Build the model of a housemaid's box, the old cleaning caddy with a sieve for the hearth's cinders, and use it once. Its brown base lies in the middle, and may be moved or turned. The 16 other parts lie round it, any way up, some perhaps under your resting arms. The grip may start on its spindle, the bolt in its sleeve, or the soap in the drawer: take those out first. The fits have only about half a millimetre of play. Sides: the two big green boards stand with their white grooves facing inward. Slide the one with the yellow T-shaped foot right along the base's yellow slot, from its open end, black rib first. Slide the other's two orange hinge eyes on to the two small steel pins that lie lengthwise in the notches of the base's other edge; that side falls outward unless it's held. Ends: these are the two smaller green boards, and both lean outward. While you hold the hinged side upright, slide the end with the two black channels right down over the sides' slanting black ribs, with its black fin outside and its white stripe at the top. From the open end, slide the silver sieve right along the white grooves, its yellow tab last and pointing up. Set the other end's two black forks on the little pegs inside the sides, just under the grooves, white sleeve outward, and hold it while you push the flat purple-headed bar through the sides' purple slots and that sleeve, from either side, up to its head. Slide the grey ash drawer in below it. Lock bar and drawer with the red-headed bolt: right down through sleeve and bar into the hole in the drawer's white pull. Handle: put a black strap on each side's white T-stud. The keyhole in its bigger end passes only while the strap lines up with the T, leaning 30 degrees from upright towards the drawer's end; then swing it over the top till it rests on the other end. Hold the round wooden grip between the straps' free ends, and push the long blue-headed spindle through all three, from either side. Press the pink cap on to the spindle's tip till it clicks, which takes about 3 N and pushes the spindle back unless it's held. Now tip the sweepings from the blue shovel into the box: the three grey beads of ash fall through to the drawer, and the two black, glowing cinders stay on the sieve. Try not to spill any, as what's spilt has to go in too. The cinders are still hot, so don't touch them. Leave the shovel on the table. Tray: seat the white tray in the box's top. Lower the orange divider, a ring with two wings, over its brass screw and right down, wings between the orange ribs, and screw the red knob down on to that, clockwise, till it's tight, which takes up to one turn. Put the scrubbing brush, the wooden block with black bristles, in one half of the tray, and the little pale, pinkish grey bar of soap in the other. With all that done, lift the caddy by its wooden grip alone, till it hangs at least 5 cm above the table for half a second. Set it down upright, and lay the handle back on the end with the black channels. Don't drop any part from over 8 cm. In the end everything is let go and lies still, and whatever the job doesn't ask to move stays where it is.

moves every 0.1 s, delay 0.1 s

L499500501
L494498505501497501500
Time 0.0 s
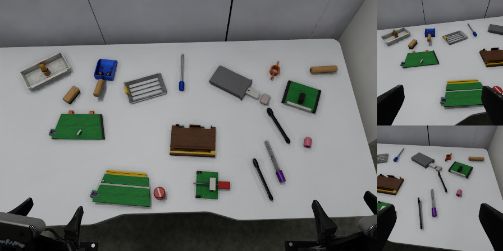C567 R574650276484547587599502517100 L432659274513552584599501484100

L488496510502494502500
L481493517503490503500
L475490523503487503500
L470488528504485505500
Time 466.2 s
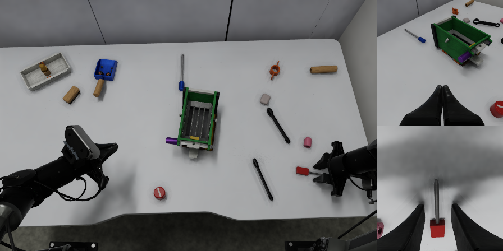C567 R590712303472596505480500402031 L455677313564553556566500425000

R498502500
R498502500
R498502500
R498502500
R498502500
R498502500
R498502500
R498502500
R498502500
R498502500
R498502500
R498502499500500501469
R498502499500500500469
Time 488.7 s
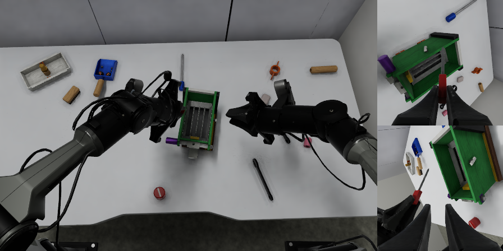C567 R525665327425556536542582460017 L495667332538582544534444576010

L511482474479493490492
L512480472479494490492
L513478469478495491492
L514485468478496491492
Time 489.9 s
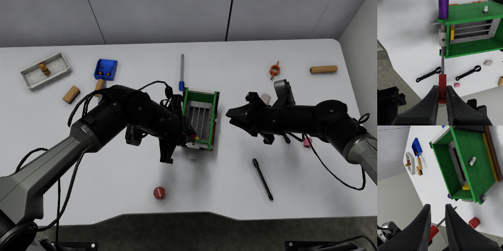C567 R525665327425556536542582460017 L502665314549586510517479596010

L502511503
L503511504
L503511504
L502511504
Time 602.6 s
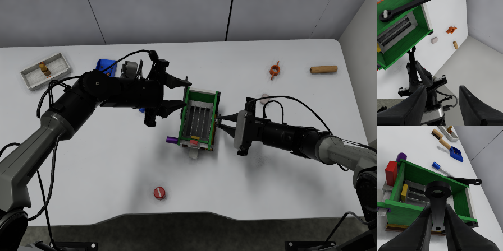C567 R519682331418543538513449585014 L499651335576556533524429566041

hold
R499502499
R500502500
hold
hold
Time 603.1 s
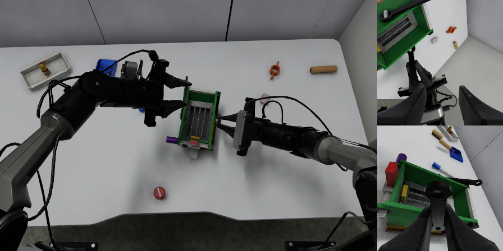C567 R519683331418543538513450585014 L499651335576556533524429566041

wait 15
R499501500
R498501500
R497500500
R496499500
R496499500
R496499501
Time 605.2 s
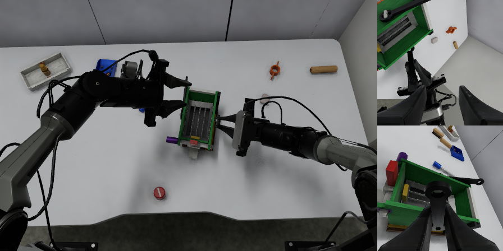C567 R518683331419544538513450586014 L499651335576556533524429566041

R495498501
R495498501
R496498502
R497498501
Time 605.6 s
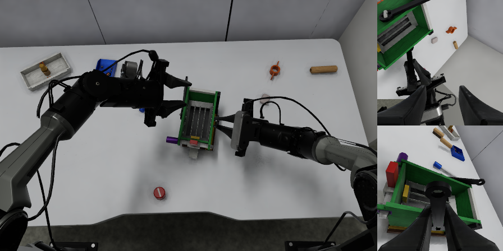C567 R518683331419544538513450586014 L499651335576556533524429566041

R497498501
R497497501
R497497501
R497498501
R498498501
R498498501
R498497501
R498497501
R498498501
R497497501
R498497501
R498498501
R498498501
R498497501
R498497501
R498497501
R498498502
R498498502
R498498501
R498498501
R498498501
R498498501
R498498501
R498498501
R499498501
R499498500
R499498501
R499498501
R499498501
R499498501
R499498501
R499498501
R499498500
R499498500
R502498500
R505498499
R507498499
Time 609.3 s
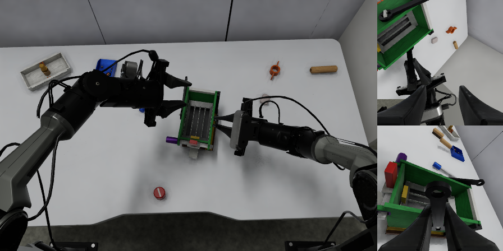C567 R517683332419544538513450586014 L499651335576556533524429566041

R506497498501499500490
R505497498
R501496498501499500490
R497495498
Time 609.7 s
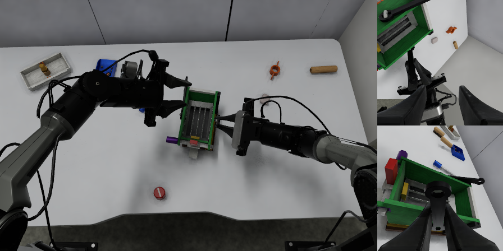C567 R518684332419545538512449585014 L499651335576556533524429566041

R497495499
R499496499
R500497499
R500497498
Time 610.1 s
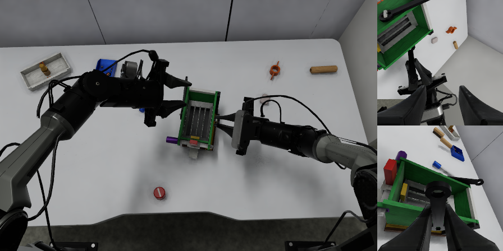C567 R518683332419544538512449585014 L499651335576556533524429566041

R500497498
R500497498
R500497498
R500497498
R500498498
R500499498
hold
R500500498
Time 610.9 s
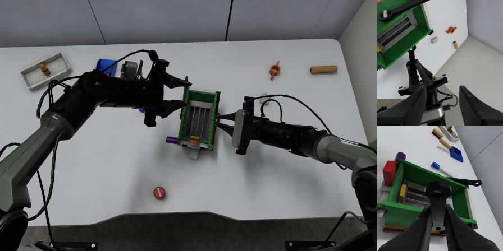C567 R518682332419544538512448585014 L499651335576556533524429566041

R500501498
R500501498
R500501498
R500501498
R500501498
R500501498
R501501497
R502502497498500500490
R502502497
R501502498
R501502498
R502502499
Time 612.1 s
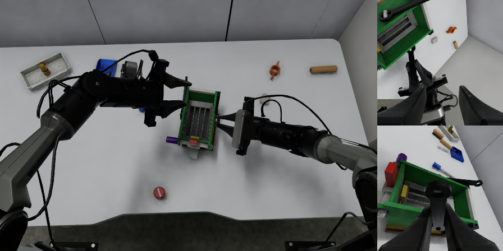C567 R518682332418544538512449585014 L499651335576556533524429566041

R502502499
R502502499
R502501499
R502501499
R501501499
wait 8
R501500500
R502501501
R502500501
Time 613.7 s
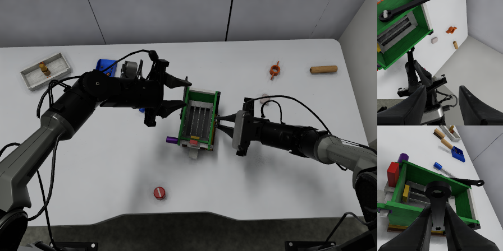C567 R518683331418544537512450586014 L499651335576556533524429566041

R502500501
hold
hold
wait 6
R499500500501501500490
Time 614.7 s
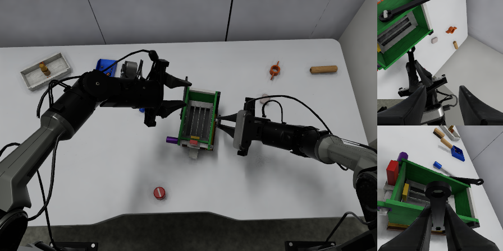C567 R519683331419544537512450586014 L499651335576556533524429566041

R498501500
hold
hold
hold
hold
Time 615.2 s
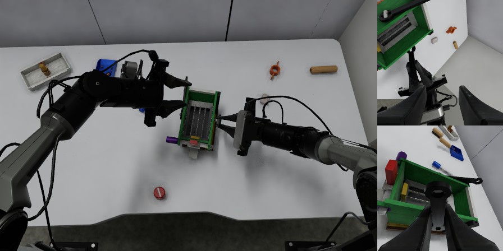C567 R519683331419544539513450585014 L499651335576556533524429566041

hold
hold
hold
hold
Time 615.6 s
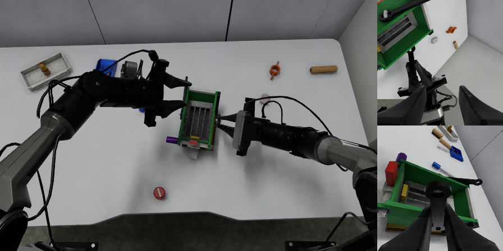C567 R518682331419544539513449585014 L499651335576556533524429566041

hold
R501500499
R500499499500500501490
hold
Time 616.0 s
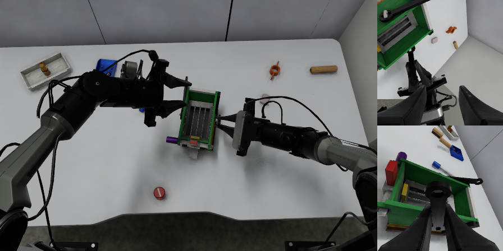C567 R519683331419544539513449585014 L499651335576556533524429566041

hold
R499498500
hold
hold
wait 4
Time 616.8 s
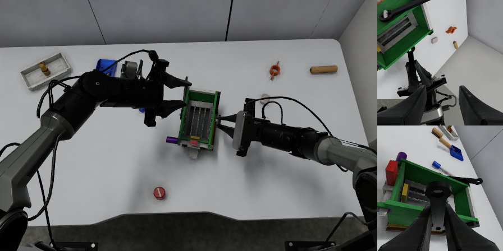C567 R519683331419544539514449585014 L499651335576556533524429566041

hold
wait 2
R501501500
R501502501
R501502501
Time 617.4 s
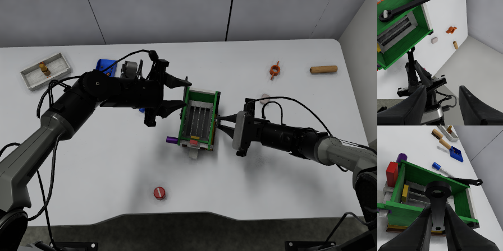C567 R518682331418543539514449585014 L499651335576556533524429566041

R501502501
R501502501
R501502501
R501502501
R501502501
R501502501
hold
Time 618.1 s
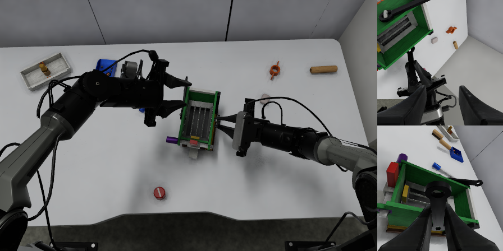C567 R518683331418543539513449585014 L499651335576556533524429566041

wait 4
R499499501
R498499501
R497499501
R496499502
R496499503
R495499502
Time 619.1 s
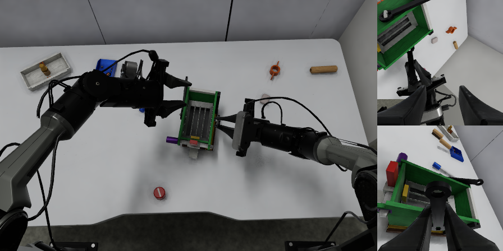C567 R518683331418543539514450585014 L499651335576556533524429566041

R496499501
R497499501
R497499501
R497499501
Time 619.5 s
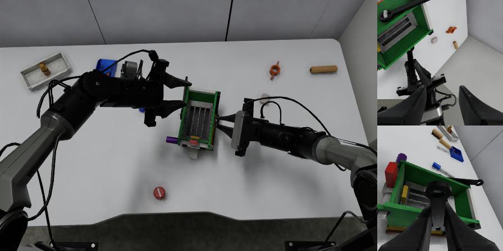C567 R518683331418543539514450585014 L499651335576556533524429566041

R497499501
R497499501
R497499501
R498499501
R499498501
R499498501
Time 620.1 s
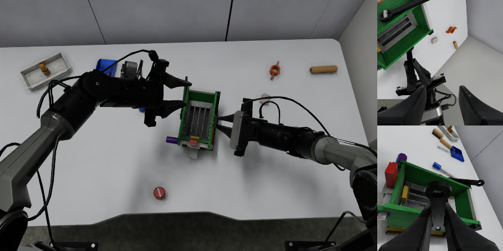C567 R517683331419544539514450585014 L499651335576556533524429566041

R500498501
hold
R500498501
hold
R500498501
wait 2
R498498501
R496499501
R495499502501499499490
R494499502
R496499501
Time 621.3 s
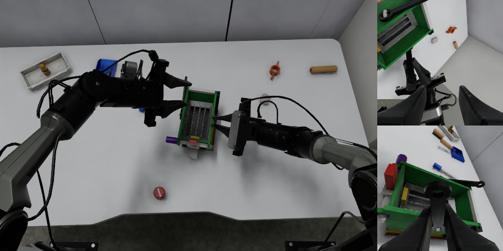C567 R516683332419544538513449585014 L499651335576556533524429566041

R498498501
hold
hold
R500497503495501501490
R500496506491501502490
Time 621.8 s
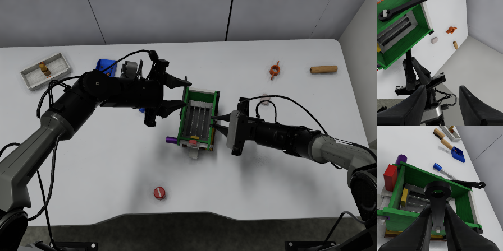C567 R515683332419545538512450586014 L499651335576556533524429566041

R500496505492501502490
R500496504490500502490
R500496505488500503490
R501495506485500503490
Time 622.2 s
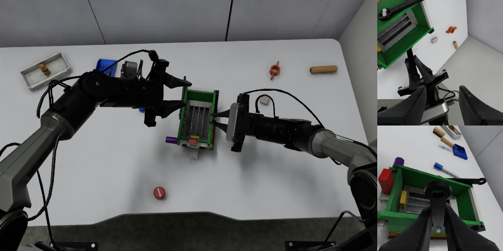C567 R515683334419547534514459590014 L499651335576556533524429566041

R501495506484500504490
R500496503489500503490
R500497501493500503490
R501497500497500502490
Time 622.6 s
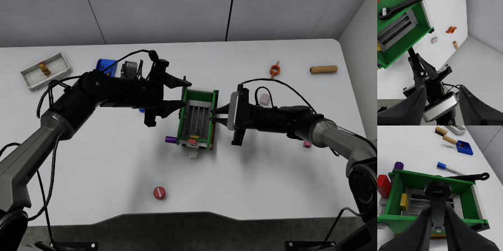C567 R515682336418550528515472595014 L499651335576556534524429566041

R500497499
R500497499
R500497499
R500497499
